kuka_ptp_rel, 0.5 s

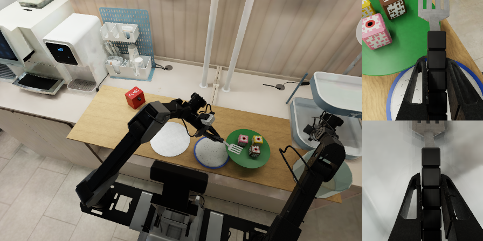R joints -22 163 -128 17 -5 1, 589 -581 47, 58 -31 -76, -46 -89 1, 16. L joints -34 149 -114 23 -64 59, 350 -82 180, -28 -86 -42, -93 35 -11, 16. Camera -95 -41 904, 56 15 -82, 26 -97 0

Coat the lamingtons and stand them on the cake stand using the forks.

R: PTP_REL {A1 0.03, A2 -0.18, A3 -0.12, A4 0.32, A5 -0.02, A6 0.03}
R: GRIP(0.0)
L: PTP_REL {A1 -0.02, A2 -0.05, A3 0.20, A4 -0.08, A5 0.00, A6 -0.04}
L: GRIP(0.0)
